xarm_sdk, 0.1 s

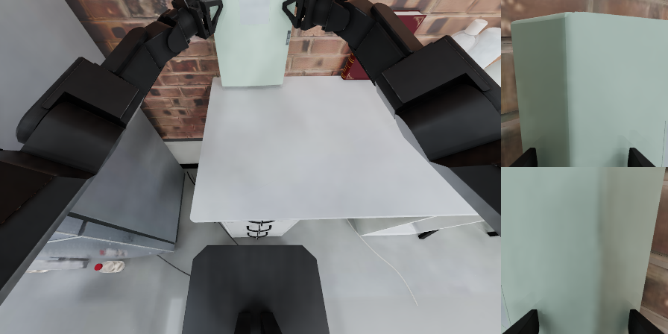R 846 -94 248, 74 66 -9, 66 -75 -1, 50. L 837 127 252, 75 -63 18, -65 -76 2, 50. Base. Camera 220 25 422, 50 0 -86, 0 -100 0
right.set_servo_cartesian([845.8, -93.9, 247.9, -171.6, -84.8, 33.3])
right.set_gripper_position(424)
left.set_servo_cartesian([837.2, 126.6, 252.0, 4.8, -79.4, 135.1])
left.set_gripper_position(427)
base.move(0.0, 0.0, 0.0)

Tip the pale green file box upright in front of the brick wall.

right.set_servo_cartesian([844.2, -81.6, 253.9, -174.1, -85.3, 36.9])
right.set_gripper_position(415)
left.set_servo_cartesian([837.4, 120.7, 264.7, 0.6, -78.3, 138.7])
left.set_gripper_position(417)
base.move(-0.2, 0.0, 0.0)
